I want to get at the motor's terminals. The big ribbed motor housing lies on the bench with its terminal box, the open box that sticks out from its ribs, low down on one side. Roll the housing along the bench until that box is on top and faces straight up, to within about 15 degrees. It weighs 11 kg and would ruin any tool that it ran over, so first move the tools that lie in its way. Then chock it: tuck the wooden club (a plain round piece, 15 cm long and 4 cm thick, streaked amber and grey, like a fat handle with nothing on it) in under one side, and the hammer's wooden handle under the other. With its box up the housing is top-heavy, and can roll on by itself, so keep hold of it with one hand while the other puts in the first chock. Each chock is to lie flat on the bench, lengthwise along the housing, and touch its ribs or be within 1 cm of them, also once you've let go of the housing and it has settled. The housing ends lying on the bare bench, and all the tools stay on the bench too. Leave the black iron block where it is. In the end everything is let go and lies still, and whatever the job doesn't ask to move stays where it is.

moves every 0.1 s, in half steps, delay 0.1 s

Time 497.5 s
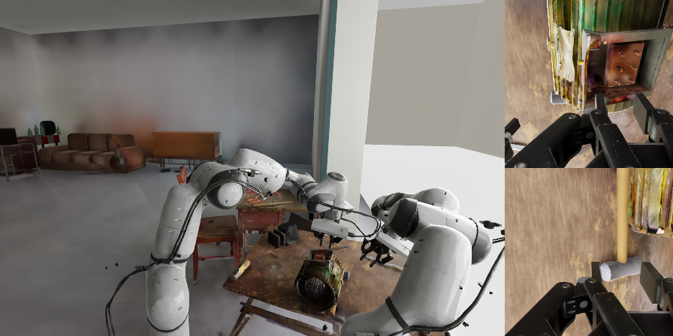C512 R628669521455588515420453538045e615572406 L575640510501595531409489539034e472549436

R506490486501494502500 L426514527499508498500
R512486488500494500500 L428512526500510496500
R514486489 L418512533500510496500
R511486490 L433508526501508497500
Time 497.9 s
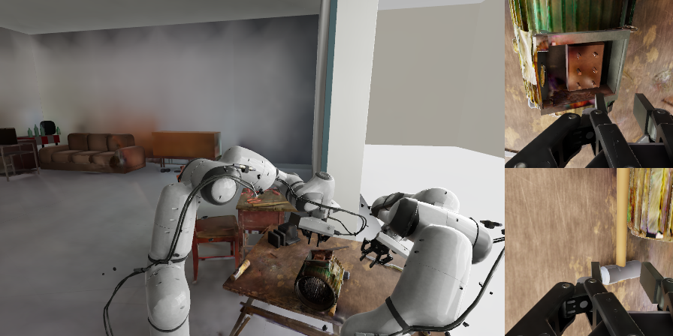C512 R627669520454588514420452537045e615571405 L565642516500595530409488539034e466547436

R507490497 L428508526501508497500
R503494501 L426510527501510497500
L415514532501510497500
R500502504 L434512525501510497500
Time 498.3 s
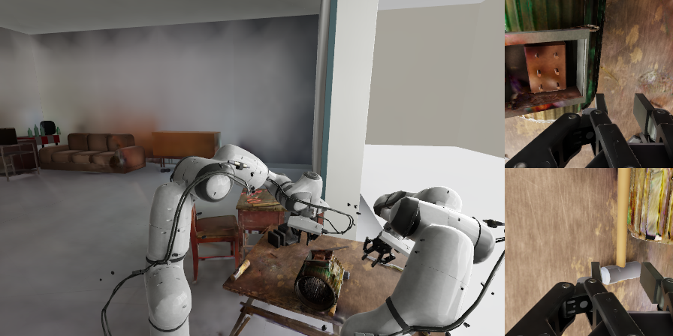C512 R628667519454588514420452535045e615570404 L555643521500595530409488539034e462545435

R502504504 L429516523503508496500
R502504504 L427520520503510496500
R502504504 L416524523503510496500
R502504504 L433518517501510497500
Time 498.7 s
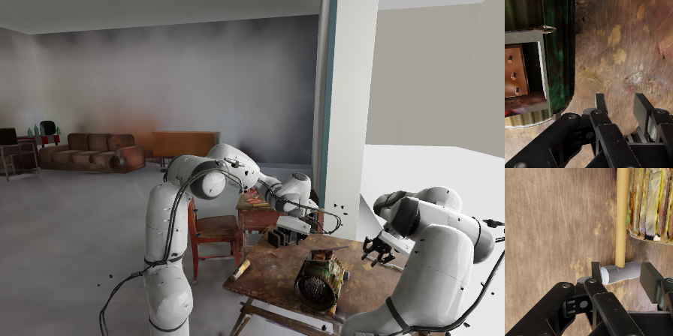C512 R628667519454588514420452535045e615570404 L544646526500595530409487539034e457543435

R502504504 L430522516503508496505
R502504504 L427526515503510496505
R502504504 L418534515503510496500
R502504504 L434526510503510496500
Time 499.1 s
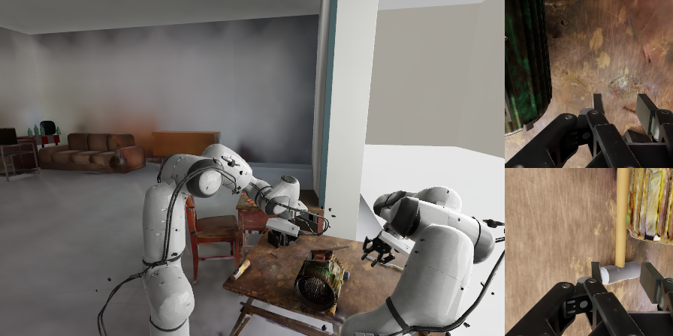C512 R628667519454588514420452535045e615570404 L534649529500595531409487540039e454542435

R502504504 L433528508503510496500
R502502504 L429532505505510496500
L421540507505510496500
L437530504503510496500
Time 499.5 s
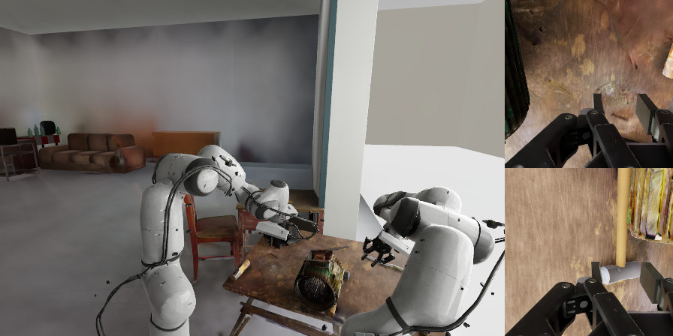C512 R628667519454588514420452535045e615571405 L524654532500595531409487540039e451542435

L434532501503510496507
L434534501505510497507
L423542502505510497505
L440532500505508497500
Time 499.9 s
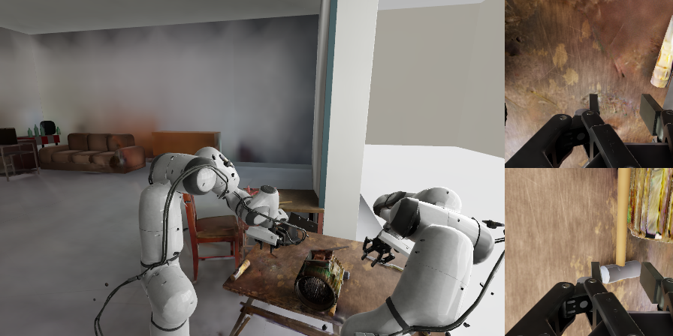C512 R628667519454588514419452535045e615571405 L515660534500595532410486541046e448542435

L436534500505508496500
L434534501505510496500
L424542503505510496500
L440530500504510498500
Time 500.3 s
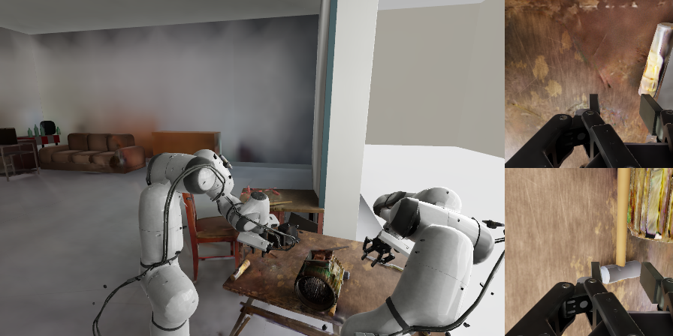C512 R628667519454588514420452536045e615571405 L505667535501594534410486542046e447542436

L438534501504508498507
L437538504505510497507
L427546506505510497506
L443538506504508498500
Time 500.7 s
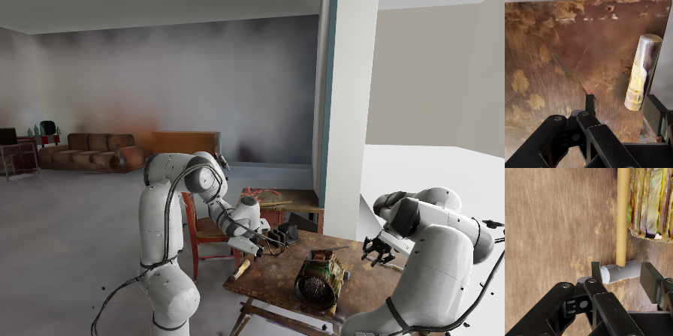C512 R628667519454588514420452536045e615571405 L495672535501594535411485543053e446542437

L441542506504508498500
L440546509505508497500
L430552512505510497500
L430566516504508498505
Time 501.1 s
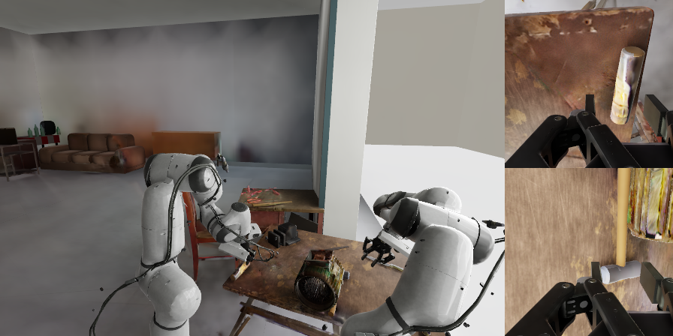C512 R628667519454588514420452536045e615571405 L486678537501593536412484544053e446543440

L438576519504508498505
L456570519504508498500
L474574524504508498500
L489572528502506499500
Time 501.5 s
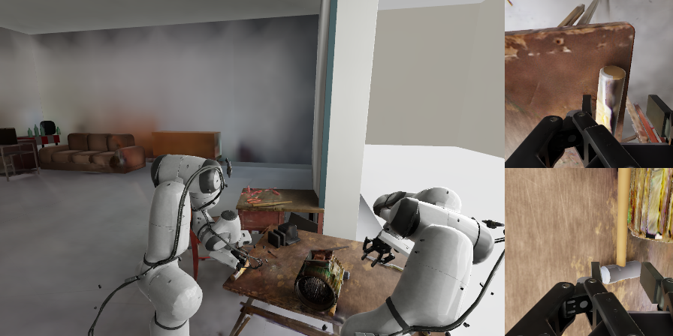C512 R628667519454588514420452536045e615571405 L476687539502593537412484545058e450545447

L498566532
L501548530
L505542529
L506536526
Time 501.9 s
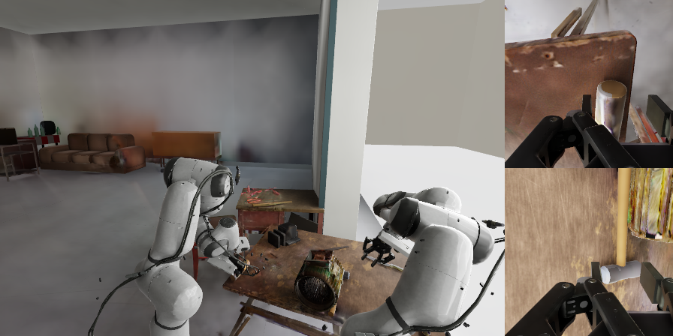C512 R628667519454588514420452536045e615571405 L475696541502593537413483547058e456550455

L507532523
L506530522502500495500
L507526519502498495500
L509526518502498495500
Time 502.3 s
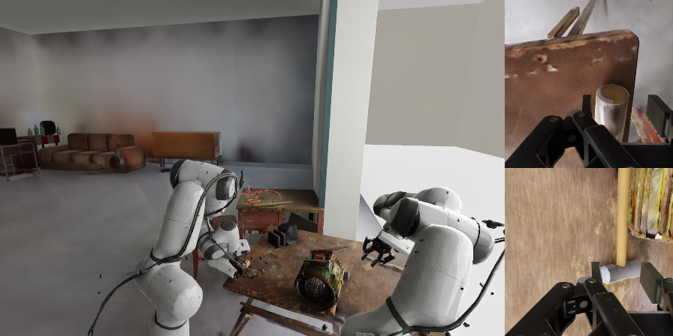C512 R628667519454588514420452536045e615571405 L475700543501593537414482547058e459553459

L509524518502498495500
L510524515502498495500
L509520514501498493500
L510514511501498493500
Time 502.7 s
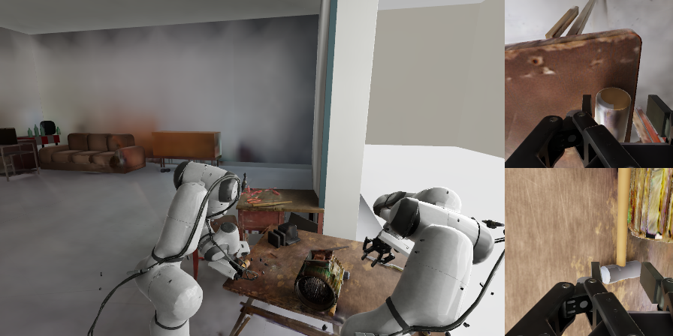C512 R628667519454588514420452536045e615571405 L475702544501593537414482548058e461555461

L509510509501498493500
L507506510504498494500
L508504507504498494500
L506504508502498495500
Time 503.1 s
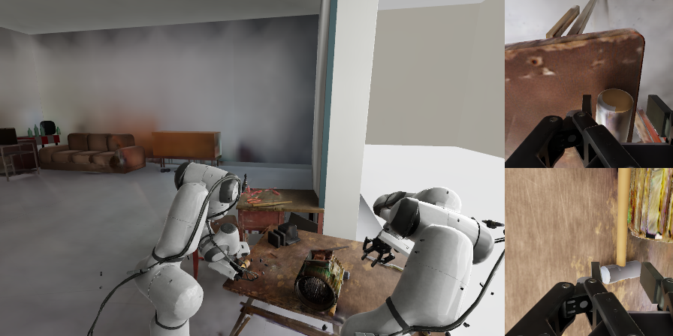C512 R628667519454588514420452536045e615571405 L475703545502593537414483547058e461556463

L504504505
L502504504
L502502504
hold
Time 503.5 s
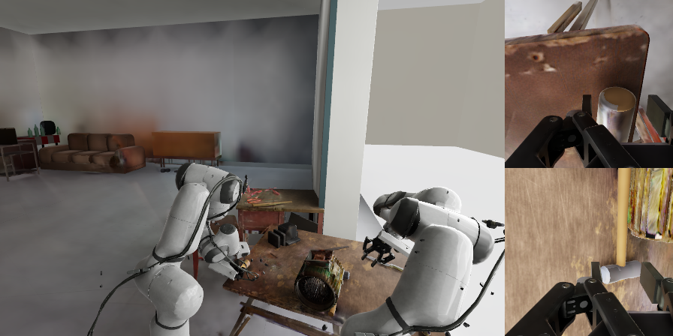C512 R628667519454588514420452536045e615571405 L476704545503593538413484546058e462557463

hold
hold
hold
hold
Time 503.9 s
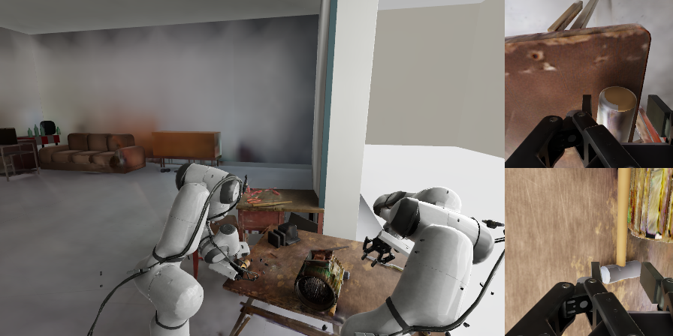C512 R628667519454588514420452536045e615571405 L476704546503593538413484546058e462557464

hold
L502500499500502500460
L504500498500502500460
L504500498500502500460
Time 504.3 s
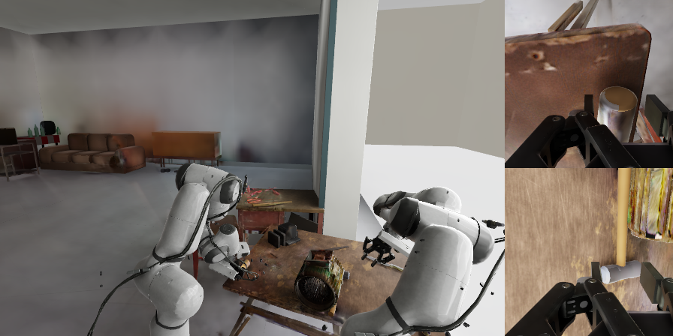C512 R628667519454588514420452536045e615571405 L476704546503593538413484546050e462557464

L502500499500500500460
L502500499500500500465
L500500500500500500465
L500500500500500500465
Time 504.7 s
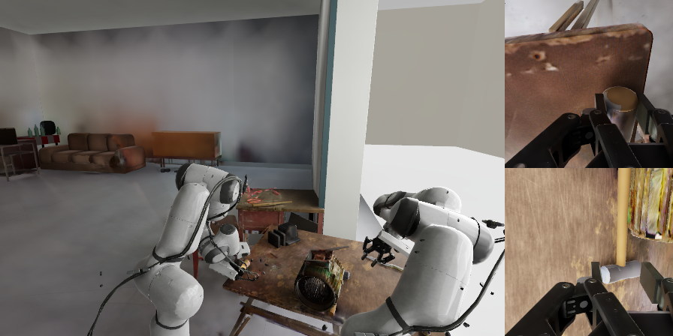C512 R628667519454588514420452536045e615571405 L476704545504593538413484547035e462557464

hold
L527470482
L552442466
L571444445
L575452426
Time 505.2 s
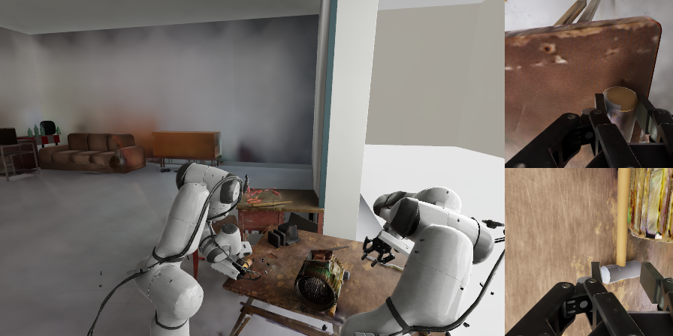C512 R628667519454588514420452536045e615571405 L480702545505592538414484548035e463556462

L570468415498494501490
L564484411498492501490
L560492413498490501490
L557494417497490499490
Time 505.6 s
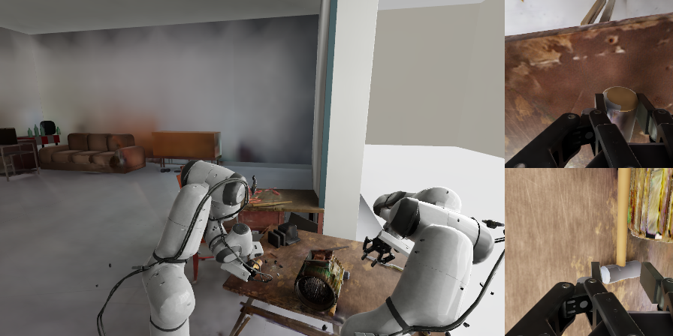C512 R628667519454588514420452536045e615571405 L493698535505592539415484549035e469553452

L557496419497490499490
L556496424497490499490
L556496426498490501490
L558498427498490501490
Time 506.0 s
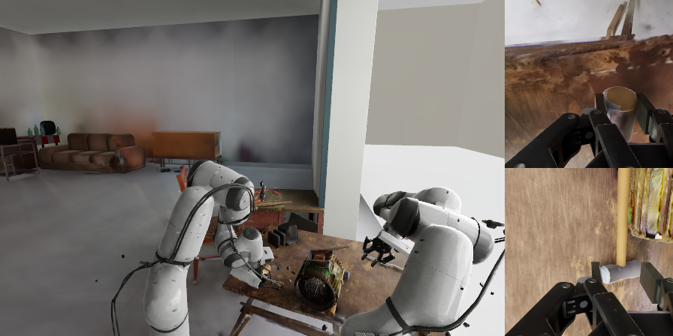C512 R628667519454588514420452536045e615571405 L504699524505592539414484549035e475553443

L560498427498490501490
L557500430498490501490
L557500430498490501490
L558500432500490500490
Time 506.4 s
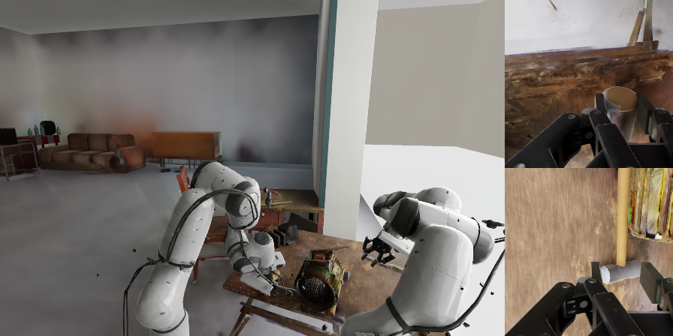C512 R628667519454588514420452536045e615571405 L514699514505592538414485548035e479553434

L557500435501490502490
L562502439501490502490
L567504445501490502490
L559502461503490501490
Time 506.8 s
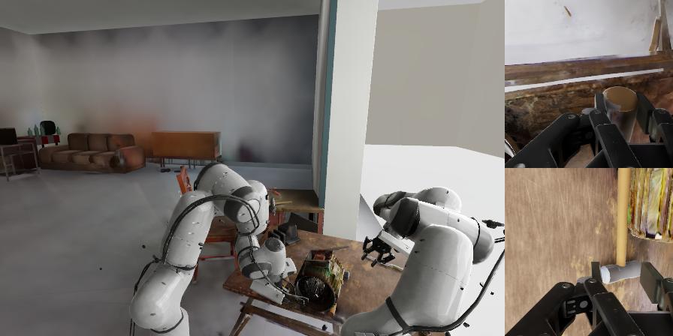C512 R628667519454588513420452536045e615571405 L524700503504593537413485547035e482553427

L561506470503490501490
L558508477503492501490
L553510481501492502490
L547508486501492502490
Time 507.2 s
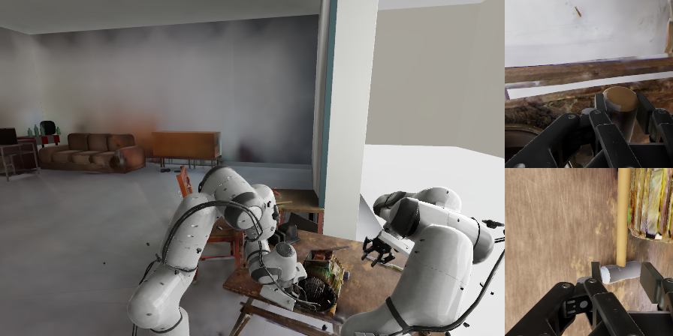C512 R628667519454588513420452536045e615571405 L533702497504593537413485547035e485555423

L541508489501492502490
L534506492500492500490
L529504495500492500490
L521502498500492500490
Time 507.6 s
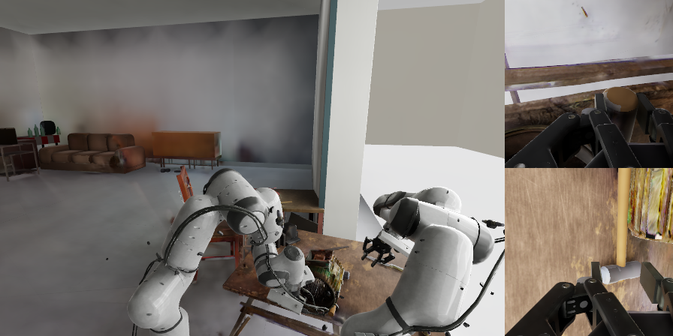C512 R628667519454588513420452536045e615571405 L539703495504593537413485547035e487557422

L518502500500492500490
L518500500500492500490
L520502499501492502490
L520500499501492502490
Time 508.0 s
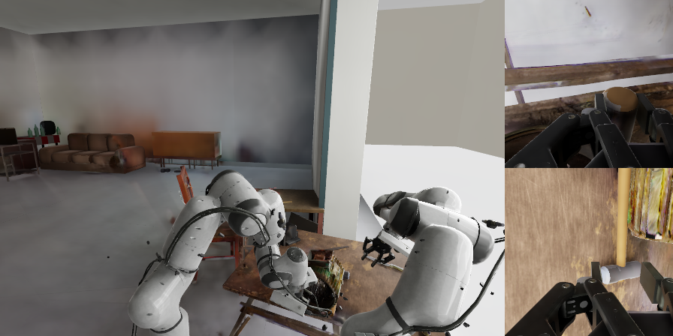C512 R628667519454588513420452536045e615571405 L542704494504593537413485547035e489558422

L514500502500492500490
L513498500502494499490
L512500501
L512498501
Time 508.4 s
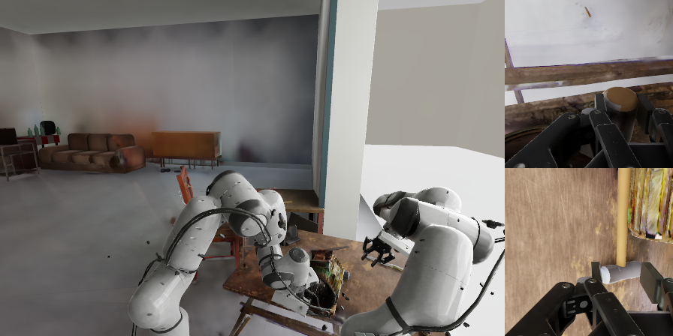C512 R628667519454588513420452536045e615571405 L542704494503593537412484546035e489558421

L512498501
L512498501
L510498502
L507498501
L504498500
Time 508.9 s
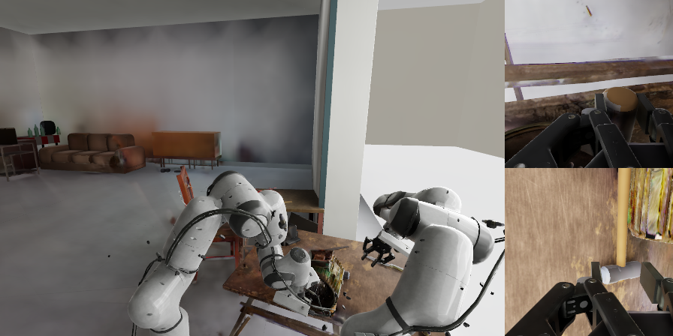C512 R628667519454588513420452536045e615571405 L543704494503593538411485544035e490559421

hold
hold
hold
hold
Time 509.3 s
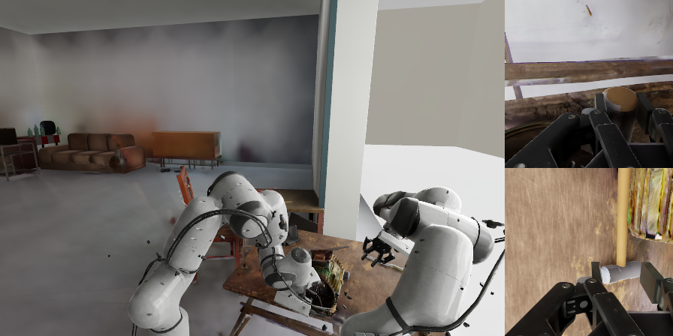C512 R628667519454588513420452536045e615571405 L544704494502593538411485543035e490559421

L499498498501502502540
L498498496501502502540
L497496495500502500540
L490496494500500500532
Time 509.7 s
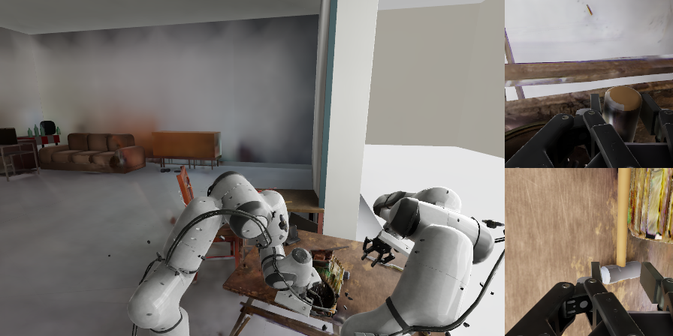C512 R628667519454588513420452536045e615571405 L545704493503592538412485544048e490559421

L478486486496498502522
L469472477493496503513
L462462467489496505500
L459452456487496504500
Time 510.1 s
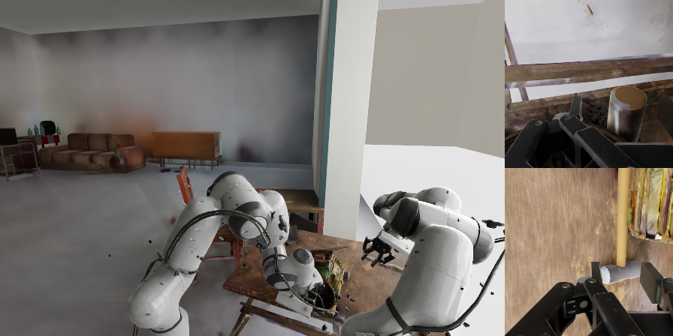C512 R628667519454588513420452536045e615571405 L545703492502592538412483545076e489558420

L445446455482496504500
L433444457480496505500
L411450476480496505500
L397456494478498504500
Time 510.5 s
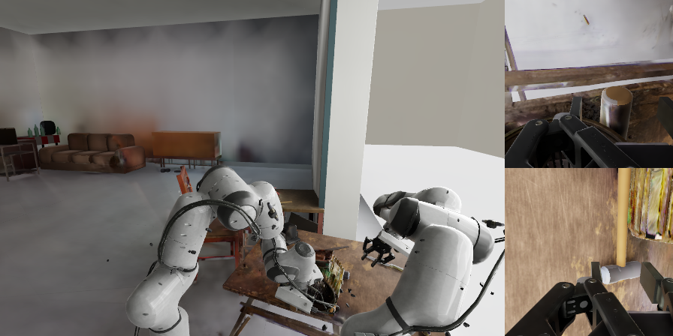C512 R628667519454588513420452536045e615571405 L542697489499594535412482544076e481552421

L387464510478500504500
L384470518479502503500
L392476521481502502500
L406482517482504500500
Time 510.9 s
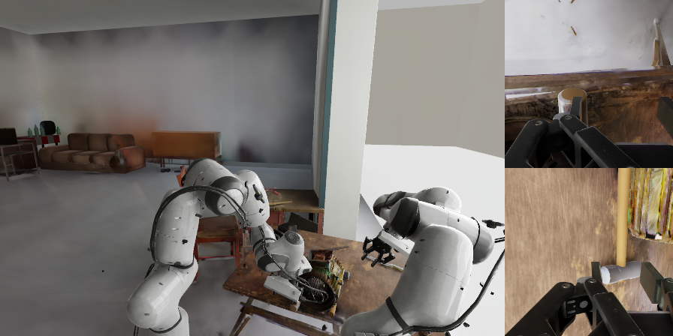C512 R628667519454588513420452536045e615571405 L530692493495595530412481544076e471547425

L420488510484504499500
L442492499488504497500
L449494496488504499500
L455494495490504498500
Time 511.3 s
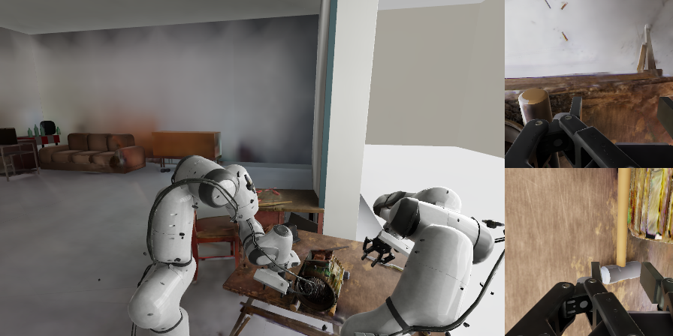C512 R628667519454588513420452536045e615571405 L521691498494596526412482544076e465545429

L456496497490504498500
L459496498490504498500
L460494495490504498500
L462494494490504498500
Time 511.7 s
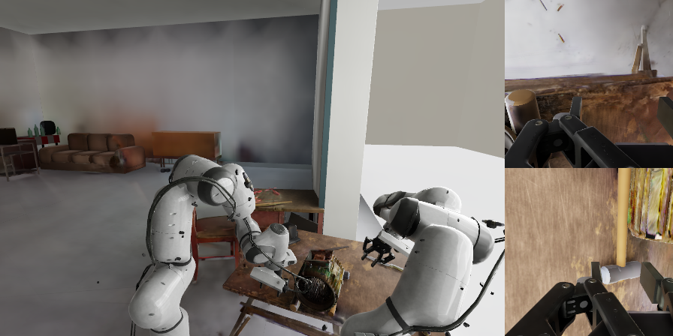C512 R628667519454588513420452536045e615571405 L517690500493596526412482544076e463544431

L463494493490502498500
L463496493490502498500
L467496492490502498500
L472496487489504496500
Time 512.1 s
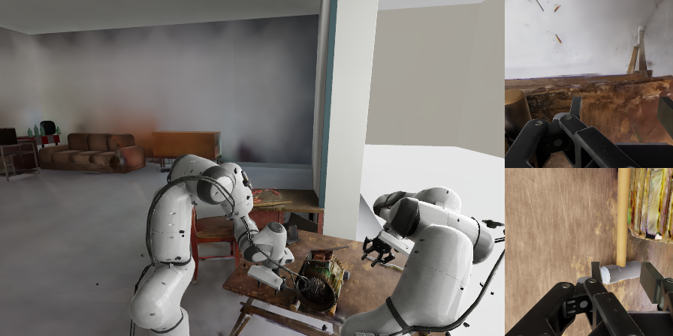C512 R628667519454588513420452536045e615571405 L515690502493596525412482544076e462544431

L477496484491504495500
L478498482491504495500
L480498481491502495500
L481498483492502497500
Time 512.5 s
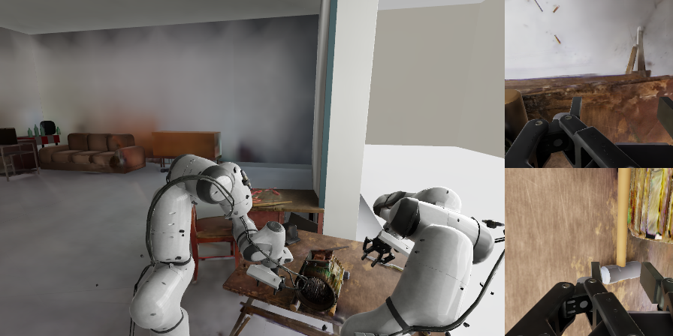C512 R628667519454588513420452536045e615571405 L514690502493597525413482545076e461544432

L483496484492502497500
L489496487494502496500
L496496491
L498498496
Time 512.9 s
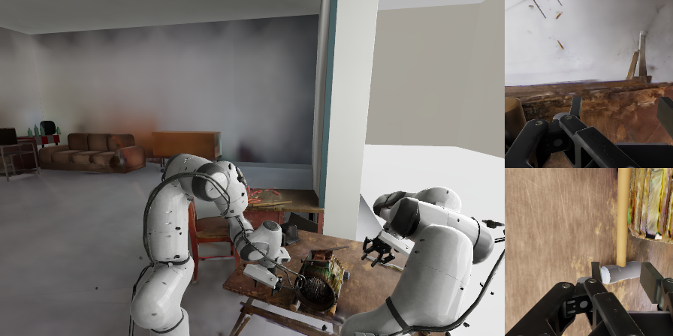C512 R628667519454588513420452536045e615571405 L512690500494597522413485547076e458543433

hold
hold
L502504504
L502504504
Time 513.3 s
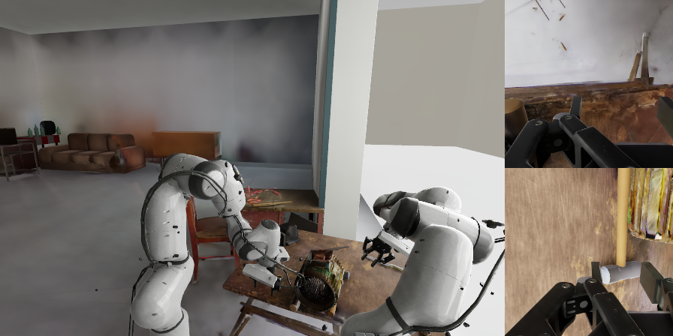C512 R628667519454588513420452536045e615571405 L512689499495598521413486547076e456543433

L502504504
L502504504
L502504504
L502504504
L504502503
L504500505
L506498504
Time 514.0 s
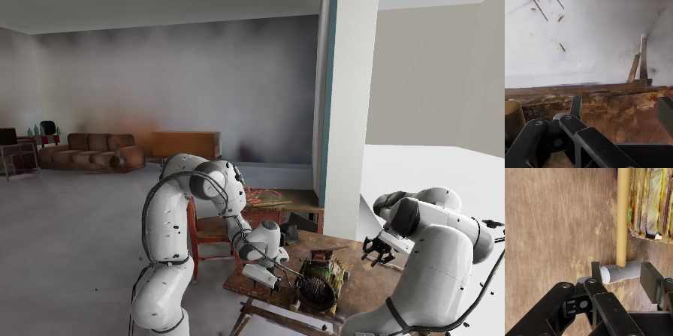C512 R628667519454588513420452536045e615571405 L511690499495598521413485546076e456543433

L508498503
L504500500
hold
hold
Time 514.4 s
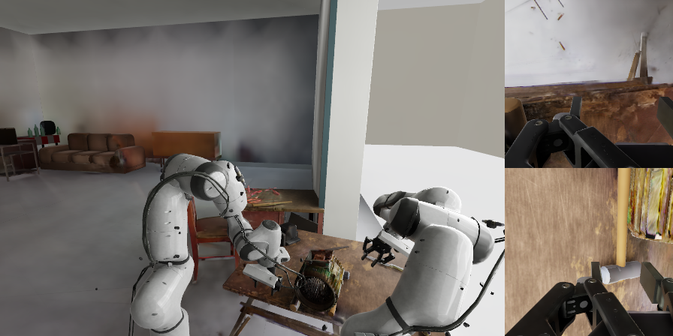C512 R628667519454588513420452536045e615571405 L512690500495598521413485547076e457543433

hold
hold
hold
hold
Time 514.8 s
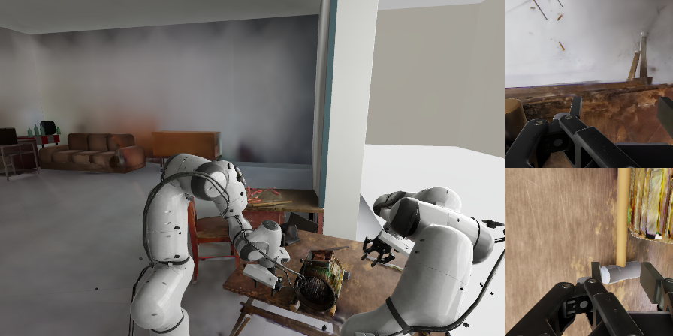C512 R628667519454588513420452536045e615571405 L512690500494598521413485547076e457543433

hold
hold
hold
hold
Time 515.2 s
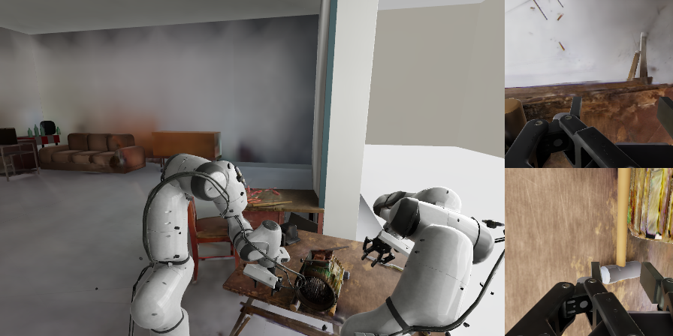C512 R628667519454588513420452536045e615571405 L512690500494598521413485547076e457543433

hold
hold
hold
hold
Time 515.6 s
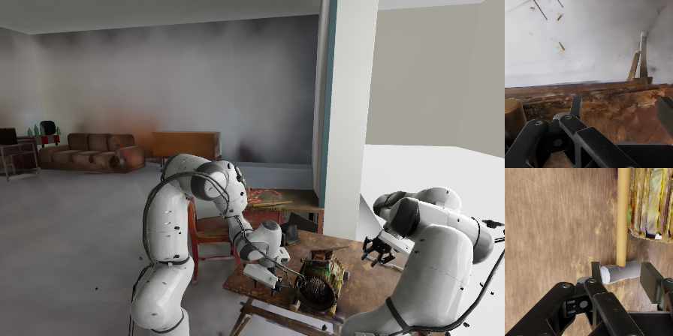C512 R628667519454588514420452536045e615571405 L512690500494598521413485547076e457543433

done
